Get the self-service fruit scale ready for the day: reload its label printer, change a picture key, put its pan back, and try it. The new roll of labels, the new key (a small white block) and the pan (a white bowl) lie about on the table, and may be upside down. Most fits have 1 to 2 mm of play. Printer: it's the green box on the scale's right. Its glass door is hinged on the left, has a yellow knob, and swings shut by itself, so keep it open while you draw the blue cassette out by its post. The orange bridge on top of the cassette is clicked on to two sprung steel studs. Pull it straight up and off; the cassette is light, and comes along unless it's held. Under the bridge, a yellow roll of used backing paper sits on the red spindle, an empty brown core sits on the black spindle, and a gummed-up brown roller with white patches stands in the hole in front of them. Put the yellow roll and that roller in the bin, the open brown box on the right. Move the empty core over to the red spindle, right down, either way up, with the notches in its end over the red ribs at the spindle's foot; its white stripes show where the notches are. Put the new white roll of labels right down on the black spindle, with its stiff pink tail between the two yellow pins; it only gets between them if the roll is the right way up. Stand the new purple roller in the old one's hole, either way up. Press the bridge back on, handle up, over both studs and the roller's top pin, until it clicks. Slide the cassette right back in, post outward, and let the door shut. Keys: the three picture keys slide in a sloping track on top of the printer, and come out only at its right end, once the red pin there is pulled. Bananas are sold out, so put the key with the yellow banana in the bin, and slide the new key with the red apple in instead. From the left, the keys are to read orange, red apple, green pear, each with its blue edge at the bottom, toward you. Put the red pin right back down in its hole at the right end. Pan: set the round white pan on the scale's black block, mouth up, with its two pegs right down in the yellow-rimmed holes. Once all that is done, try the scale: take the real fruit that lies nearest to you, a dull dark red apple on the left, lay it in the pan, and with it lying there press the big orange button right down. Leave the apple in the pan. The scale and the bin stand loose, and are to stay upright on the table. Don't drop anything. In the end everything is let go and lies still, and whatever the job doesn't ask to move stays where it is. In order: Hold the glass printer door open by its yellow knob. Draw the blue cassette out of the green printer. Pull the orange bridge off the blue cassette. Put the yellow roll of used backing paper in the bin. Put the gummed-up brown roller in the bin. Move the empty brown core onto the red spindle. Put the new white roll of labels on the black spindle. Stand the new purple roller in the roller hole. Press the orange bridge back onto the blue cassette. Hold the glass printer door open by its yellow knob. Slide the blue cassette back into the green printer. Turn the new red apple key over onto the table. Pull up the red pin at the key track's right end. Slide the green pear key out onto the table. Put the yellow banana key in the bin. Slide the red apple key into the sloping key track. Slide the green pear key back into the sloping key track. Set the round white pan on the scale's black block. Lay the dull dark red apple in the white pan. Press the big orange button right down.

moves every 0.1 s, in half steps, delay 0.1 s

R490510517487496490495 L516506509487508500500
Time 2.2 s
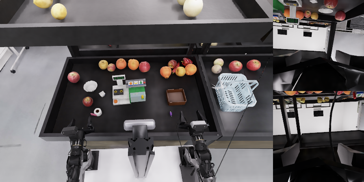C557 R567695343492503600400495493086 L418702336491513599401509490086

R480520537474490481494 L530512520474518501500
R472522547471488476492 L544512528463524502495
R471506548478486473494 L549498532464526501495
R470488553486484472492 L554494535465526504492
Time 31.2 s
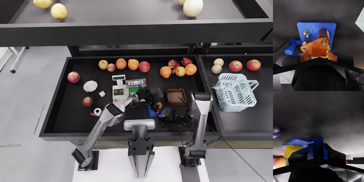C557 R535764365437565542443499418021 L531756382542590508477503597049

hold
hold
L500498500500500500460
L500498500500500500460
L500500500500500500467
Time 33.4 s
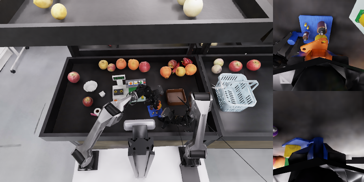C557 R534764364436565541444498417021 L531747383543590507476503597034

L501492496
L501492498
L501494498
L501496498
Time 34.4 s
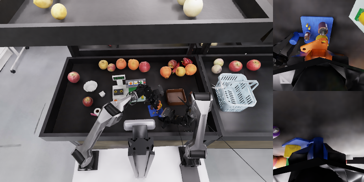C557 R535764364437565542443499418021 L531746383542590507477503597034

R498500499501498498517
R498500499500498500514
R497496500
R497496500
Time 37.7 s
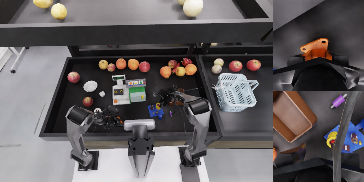C557 R542746390497596527440520423056 L459762357521590538411501546034

R448500479462504521500 L490534483493500502490
R464518478471502516500 L489532482493500502490
R478526479480502510500 L489530482493502502490
R486522482487500508500 L490530480493502502490
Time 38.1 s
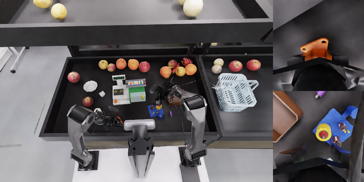C557 R536748389490598514438505422056 L459763357521590538411502545034

R491514486491500506500 L492524484493500502490
R491508488494500505500 L497516490
R491508488494500505500 L498508496
R492508487492500504500 L498506496
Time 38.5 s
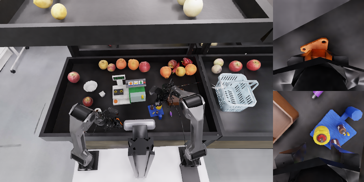C557 R535753389489599512438502422056 L458766355521591537411502545034

R494508485492500504500 L498504496
R494508485493500502500 L498504496
R494500485495500504500 L498504496
R494496485495502504500 L498504496
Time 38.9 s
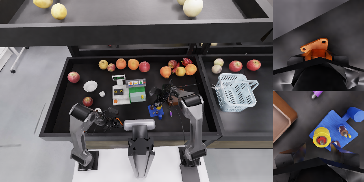C557 R535755389489599512438502422056 L458766355521591537411502545034

R495492484495500504500 L498504496
R494490485492500504500 L498504496
R492490484492500504500 L498504496
R494488485492502504500 L498504496
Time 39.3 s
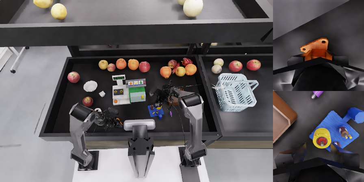C557 R535756389488599512438502422056 L458766355521591537411502545034

R495490486493500502500 L498504496
R497490490 L498504496
R498490496 L498504496
R497490500 L498504496
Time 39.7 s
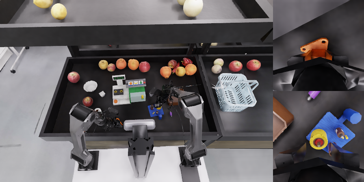C557 R535756387487599508438499422056 L458766355521591537411502545034

R498492503 L498504496
R498494503 L498504496
L498504496
L498504496
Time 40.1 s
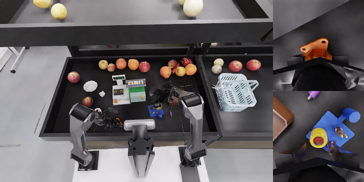C557 R534755387487599509438499422056 L458766355521591537411502545034

L498504496
L498504496
R500516500 L498504496
R500528500 L498504496
R500536500 L498504496
R501534498 L498504496
R504536495 L498504496
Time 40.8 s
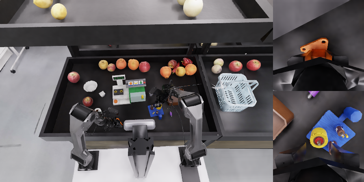C557 R534757388487599510438499422056 L458766355521591537411502545034

R504536495 L498502496
R504536495 L498504496
R504536495 L498504496
R504536495 L498502496
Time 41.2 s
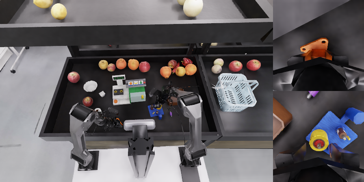C557 R534759388487599509438499422056 L458766355521591536411502545034

R505536494 L498502496
R505530494 L498502496
R505524494 L498502496
R505520494 L498502496
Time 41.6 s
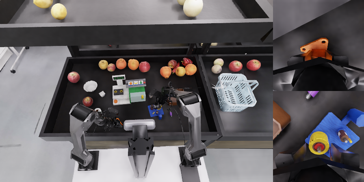C557 R534762388487599509438499422056 L458766355521591536411502545034

R505518494 L498502496
R505518494 L500502497
R504514495 L500502497
R502508497
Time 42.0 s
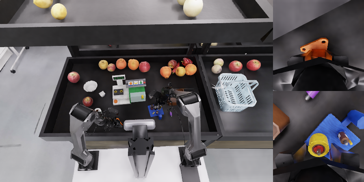C557 R534764387487599509438499422056 L458766355521591536411502545034

hold
hold
hold
R500500500500502500460
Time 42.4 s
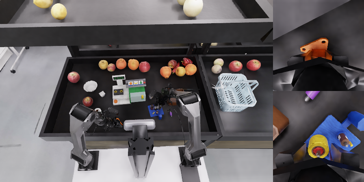C557 R535764387487599509438499422056 L458766355521591536411502545034

R500500500500500500460
R500500500500500500460
R500500500500502500460
R500500500500500500460
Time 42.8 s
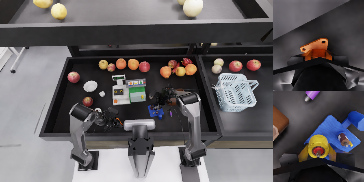C557 R535764387487599509438499422043 L458766355521591536411502545034

R500480500
R500462500
R500444500
R499430502
R500426503
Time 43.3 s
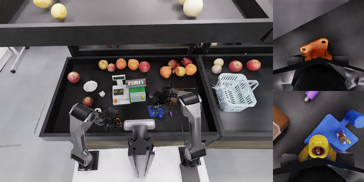C557 R534759387487599509437498422043 L458766355521591536411502545034

R499424504
R500444503
R502464504
R500480503
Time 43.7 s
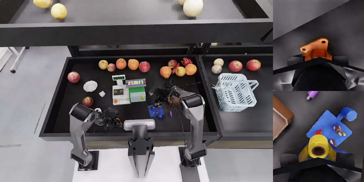C557 R534752387486599508437498422043 L458766355520591536411502545034

R501484506
R501484506
R500484507
R499486504
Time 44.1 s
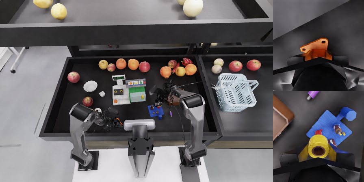C557 R534751387487599509437498422043 L458766355520591536411502545034

R500490503
R500494500
hold
hold
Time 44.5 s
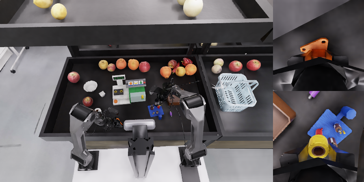C557 R534750387487599509437499422043 L458766355520591536411502545034

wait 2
L500502497500502500516
L500502497500502500516
L500500497500500500514
L504494505
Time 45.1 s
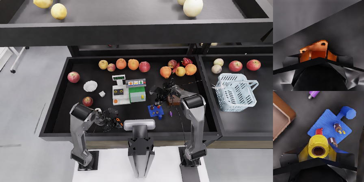C557 R534750387487599509437499422043 L458767354520592535411502545048

L504494505
L502494504
L502496504
R526498515502494497490 L502474504
R553496530506486492490 L502452504
R564496535507482490490 L502442507
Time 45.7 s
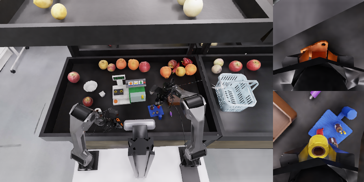C557 R537749389488599510439500421043 L457765353519592534411502546049

R571498538506480489490 L498428519506496499500
R573500540504478488490 L494418528509494502500
R568504536504478488490 L493418532510492503500
R570506533504478488490 L491414538510490503500
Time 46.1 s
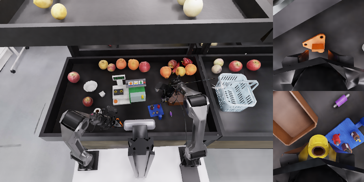C557 R549747396491599514447507415043 L456754354517592535411499545049

R572506534504478488490 L487410540510488503500
R569506534503478490490 L487414540510488503500
R571506536504478488490 L484412541507488500500
R571506536502478487490 L483412540505486496500
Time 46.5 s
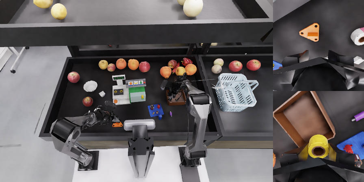C557 R558746401494599516456512411043 L454744357513592538409495542049

R566504532504478488490 L485414536504488495500
R546506522502484491490 L492436527504490495500
R538506519500486493490 L495444524502490494500
R534506515499488494490 L494448525503490492500
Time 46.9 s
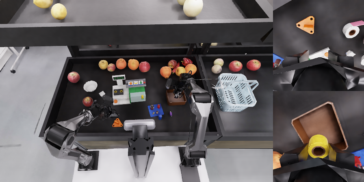C557 R568746406498598518465516408043 L452734361510592538408495538049

R534506515501488496490 L495448526503490490500
R532504514501490496490 L498452526503492490500
R526506512501490496490 L499456524504492491500
R522506511501492496490 L499460522503494492500
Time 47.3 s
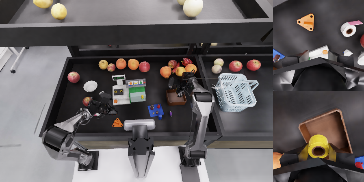C557 R573746409499598519470518406043 L450729362511593536406498535049

R518506509501492496490 L499462522505494494500
R518504509501492496490 L499462522505494494500
R518504509501494496490 L500462523506494492500
R517504508501494496490 L500464523506494492500
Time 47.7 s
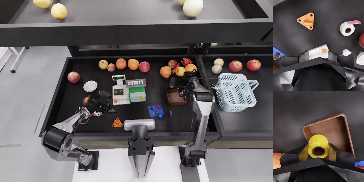C557 R575746410500598520473519406043 L450726363512593535406499533049

R512506504 L500470520506494492500
R508506503 L501474518506494495500
R506506502 L502478517506496495500
R505504504 L504478518506496495500
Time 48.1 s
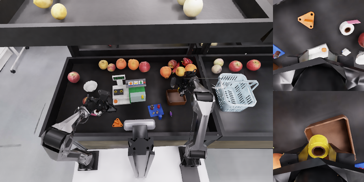C557 R576746411500598520474519405043 L450725363512593535406500533049

R504504501 L504478518506496495500
R504504501 L504478518506496495500
L502482514506496495500
L501488508505498496500
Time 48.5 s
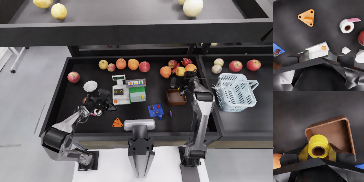C557 R576746411500598520475519405043 L450723365513592536405501532049

L501494506
L502496504
L502498504
L502498504
hold
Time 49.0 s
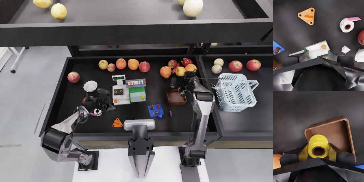C557 R577746411500598520475519405043 L450722365514592537405501531049

hold
hold
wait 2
R500522500
R500542500
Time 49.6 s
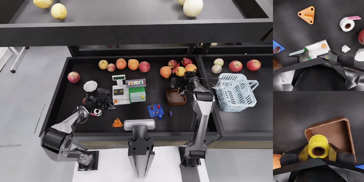C557 R577747411500598520475519405043 L450722366514591538405501531049

R500538500
R501542498
R501542498
R501540498
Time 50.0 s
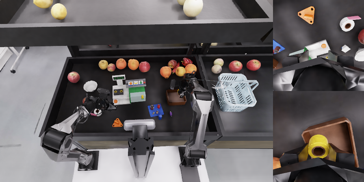C557 R577752411501598520475519405043 L450722366514591538405501531049

R500530497
R500526497
R500522497
R500524497
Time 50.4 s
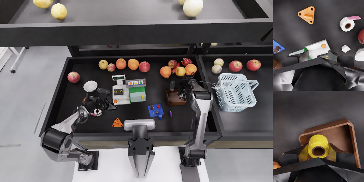C557 R577757411501598520475519405043 L450722366514591538405501531049

R501524496497500500490
R500524497
R500522497
R500516500
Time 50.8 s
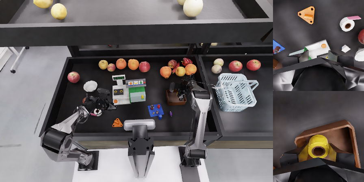C557 R577761410501598518475517405043 L450722366514591538405501531049

R500508503
hold
hold
hold
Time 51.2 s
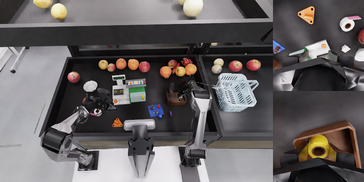C557 R577762411501598518475518405043 L450722366514591538405501531049

hold
hold
hold
hold
hold
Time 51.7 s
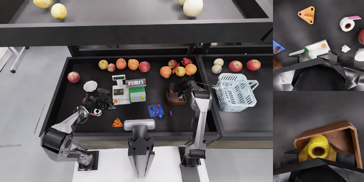C557 R577762411501598519476518405043 L450722366514591538405501531049

hold
R500500497500500500514
R500500497500500500513
R498500499500500500511
hold
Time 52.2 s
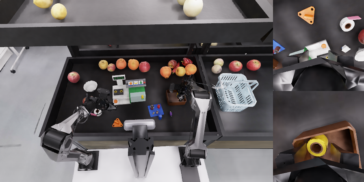C557 R577762411501598518476518405055 L450722366514591538405501531049

hold
hold
R500464500
R500430500
R487414490497496500500
